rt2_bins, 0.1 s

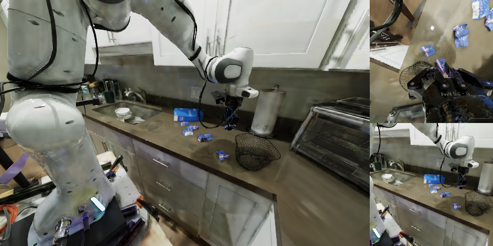R 592 -205 162, 1 -1 -100, 73 69 0, 27. Camera 50 -420 448, 63 63 -45, 71 -71 1

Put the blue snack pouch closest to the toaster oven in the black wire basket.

0 128 109 128 129 128 152 255
